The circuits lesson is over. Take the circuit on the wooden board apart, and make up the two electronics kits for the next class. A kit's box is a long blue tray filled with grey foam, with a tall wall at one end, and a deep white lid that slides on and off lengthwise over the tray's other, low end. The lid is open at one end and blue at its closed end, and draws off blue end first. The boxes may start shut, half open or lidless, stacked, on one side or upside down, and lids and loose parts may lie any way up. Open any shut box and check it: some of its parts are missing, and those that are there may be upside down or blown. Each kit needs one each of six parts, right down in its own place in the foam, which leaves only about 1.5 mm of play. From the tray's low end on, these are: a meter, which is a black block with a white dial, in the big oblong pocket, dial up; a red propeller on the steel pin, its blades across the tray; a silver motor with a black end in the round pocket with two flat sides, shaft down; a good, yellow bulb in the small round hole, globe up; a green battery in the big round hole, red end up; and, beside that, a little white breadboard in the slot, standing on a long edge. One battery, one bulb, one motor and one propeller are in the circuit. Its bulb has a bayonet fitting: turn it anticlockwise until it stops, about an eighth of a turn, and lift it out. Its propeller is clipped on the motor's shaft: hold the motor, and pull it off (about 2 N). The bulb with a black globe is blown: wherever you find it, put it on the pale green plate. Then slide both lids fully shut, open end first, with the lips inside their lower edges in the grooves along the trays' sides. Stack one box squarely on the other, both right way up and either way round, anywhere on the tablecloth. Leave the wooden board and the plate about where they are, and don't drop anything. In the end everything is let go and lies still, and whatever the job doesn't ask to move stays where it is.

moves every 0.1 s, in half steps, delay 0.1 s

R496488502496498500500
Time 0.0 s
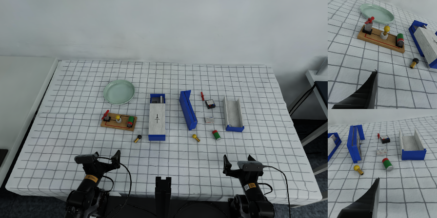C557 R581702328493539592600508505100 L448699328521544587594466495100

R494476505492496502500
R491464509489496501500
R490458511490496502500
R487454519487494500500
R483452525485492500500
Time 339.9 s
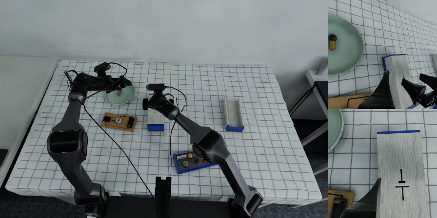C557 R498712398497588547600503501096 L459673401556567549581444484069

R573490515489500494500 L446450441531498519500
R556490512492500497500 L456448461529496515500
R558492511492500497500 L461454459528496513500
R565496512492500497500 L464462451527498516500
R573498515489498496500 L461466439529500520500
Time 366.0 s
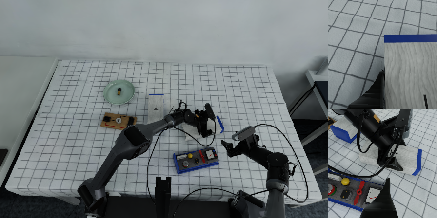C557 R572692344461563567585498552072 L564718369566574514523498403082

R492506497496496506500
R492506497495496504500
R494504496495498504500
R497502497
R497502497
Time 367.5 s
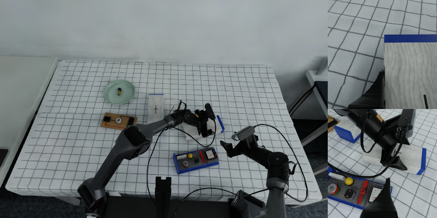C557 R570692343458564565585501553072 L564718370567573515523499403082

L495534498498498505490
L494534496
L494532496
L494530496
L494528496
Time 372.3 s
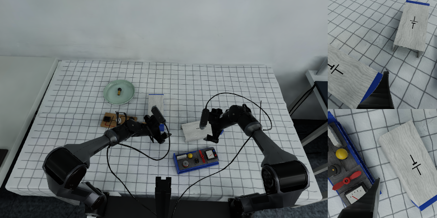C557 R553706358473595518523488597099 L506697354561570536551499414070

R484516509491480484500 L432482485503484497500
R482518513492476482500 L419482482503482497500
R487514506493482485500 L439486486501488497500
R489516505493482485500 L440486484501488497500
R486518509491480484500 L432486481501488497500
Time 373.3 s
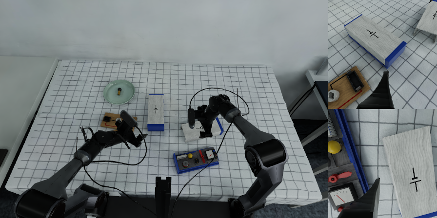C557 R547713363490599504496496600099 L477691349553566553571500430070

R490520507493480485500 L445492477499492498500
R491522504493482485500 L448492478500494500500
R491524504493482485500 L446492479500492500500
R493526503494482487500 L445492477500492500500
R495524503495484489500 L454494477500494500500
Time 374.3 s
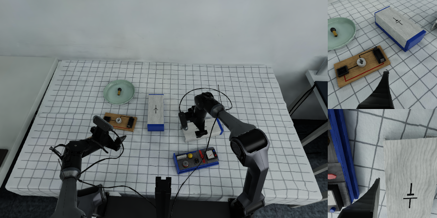C557 R544721366502600498480503598099 L458688345545564562581499441070

R502500495 L490498487
R505500496 L491498489499500498500
R503500497 L491496489
L493496490499500498500
L500496491
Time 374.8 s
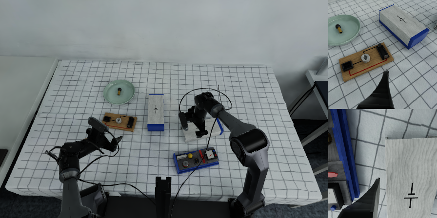C557 R545721366503600497478504598099 L454688344544564563582499443070

L506496493
L506498493
L506498493
L506498493
L505498496
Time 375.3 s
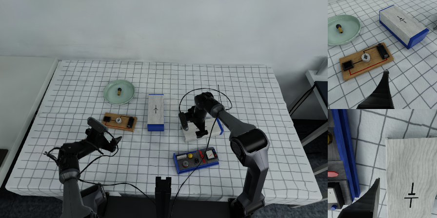C557 R545721366503600497478504597099 L454687343544564563582499443070

hold
hold
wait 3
R501514502
R500526504
R500526504
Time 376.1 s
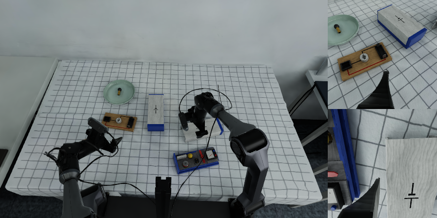C557 R545722365503600496478505597099 L454687342545564562582498442070

R499528503
R498528501
R500528500
R500524500
R500522500
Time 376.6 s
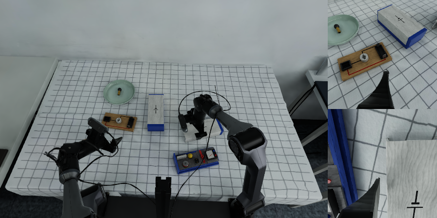C557 R545726366504600496478505597099 L454687342545564562582498442070

R500522500
R500524500
R500520500
R500514500
R500508500
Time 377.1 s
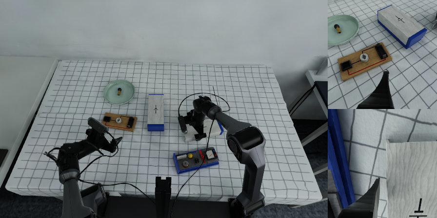C557 R545729366504600496478505597099 L454687342545564562582498442070

R502506499500498500491
R502506499500498500491
R500506500500500500482
R500504500500500500482
R500502500500500500482
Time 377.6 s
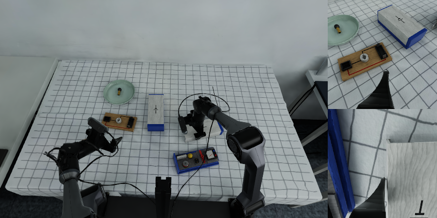C557 R545730366503600496477505597082 L454687343545564562582498442070

R500502500500500500482
R500502500500500500491
R500502500500500500491
R500502500500500500491
hold
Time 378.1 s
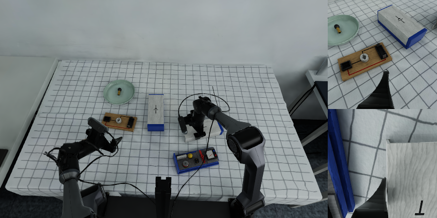C557 R545730366503600496477505597082 L454687343545564562582498442070

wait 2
R500486500
R500470500
R513450494504500505490
R521430493507502510490
R551412485512502516490
R576406478513504523490
R583416475512502521490
R576428478513500518490
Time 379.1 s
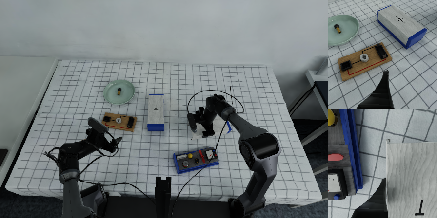C557 R553718364495600501478498598082 L454687343545564562582498442070

R567438478511500515490
R567446473508500512490
R569450468507500510490
R569452464504498509490
R569466455502498504490
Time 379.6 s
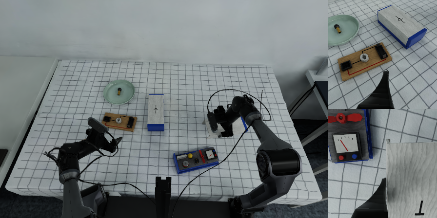C557 R569709360487599508480490597082 L454687343545564562582498442070

R569478448499498498490
R565486446498498496490
R551508443493496490490
R541528441490496483490
R533540443488496479490
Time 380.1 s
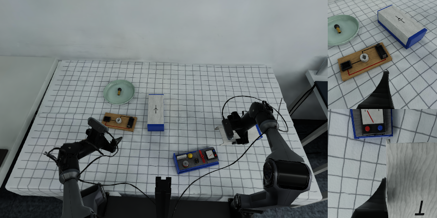C557 R582709349489599505479493598082 L454687343545564562582498442070

R523522465495498485490
R511518482500500487490
R501520488502500490490
R499522487500500491490
R499520487500500491490
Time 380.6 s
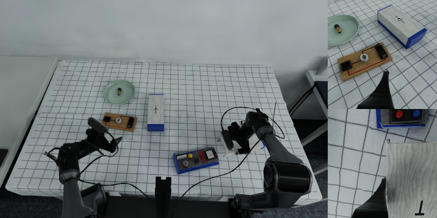C557 R586718341499600498477502597082 L454687343545564562582498442070

R499510494501500493490
R498508496499500494490
R499506498
R497510497
R496512495498502496490
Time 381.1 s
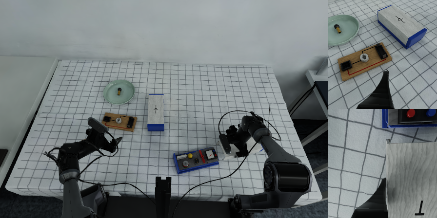C557 R585721339502600498476503597082 L454687343545564562582498442070

R496512495
R498510496498500496490
R499504498
hold
hold
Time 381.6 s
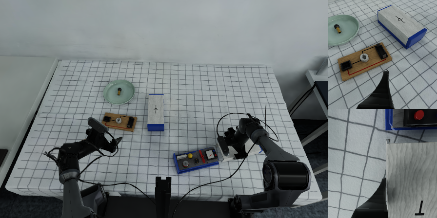C557 R585724338504600497476504597082 L454687343545564562582498442070

hold
hold
hold
R501496502
R500496504
R500498504
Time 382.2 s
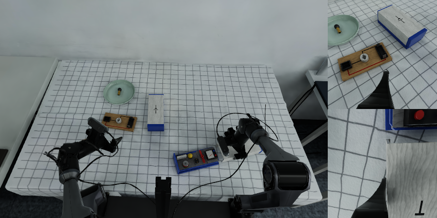C557 R585724338504600497476504597082 L454687343545564562582498442070

R500498504
R500498504
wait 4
R495504498
R488506497
R482506495
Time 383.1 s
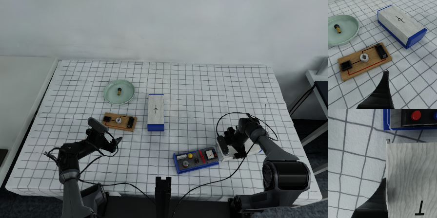C557 R584724339504600497476504597082 L454687343545564562582498442070

R483506492
R484508490
R484508490
R491510491
R495512494
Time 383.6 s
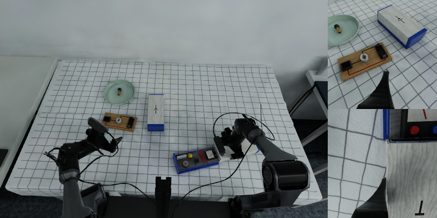C557 R581724338505600497475504597082 L454687343545564562582498442070

R497514495
R497516495
R492514493
R488510492
R481506491
